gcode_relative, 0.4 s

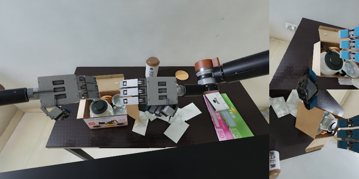R 425 -71 197, 49 25 -84, -42 -78 -47, 81, tips -100 -50 144, -125 -148 145, -97 -164 142, -71 -183 139. L 454 204 201, 41 27 -87, 65 -76 7, 93, tips -102 50 143, -128 161 144, -100 177 142, -68 186 140. Base. Head -8 52. Camera 129 -9 682, 61 -8 -79, -13 -99 0

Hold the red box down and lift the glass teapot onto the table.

T1 G91 G1 X0.0 Y0.0 Z0.0 A0.0 B0.0 C0.0 S81.9
T2 G91 G1 X0.0 Y0.0 Z0.0 A0.0 B0.0 C0.0 S95.6
M100 (base) -0.7 -2.1 -2.3
